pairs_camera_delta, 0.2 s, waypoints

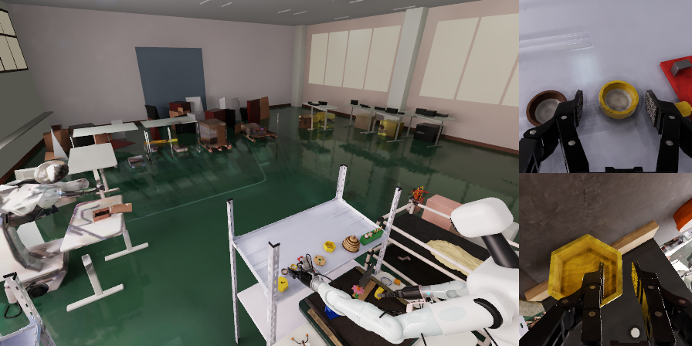R 761 770 1576, -75 36 56, -65 -21 -73, 27. L 198 548 1451, -37 0 93, 92 -12 37, 60. Camera 1421, 0 -91 -42

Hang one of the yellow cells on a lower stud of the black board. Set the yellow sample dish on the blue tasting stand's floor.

R: position x=-4 y=+2 z=+1 rotation rx=-0.2 ry=+0.0 rz=+0.2 grip=-27 | L: position x=+1 y=-1 z=+6 rotation rx=+0.3 ry=+0.2 rz=-0.4 grip=-54
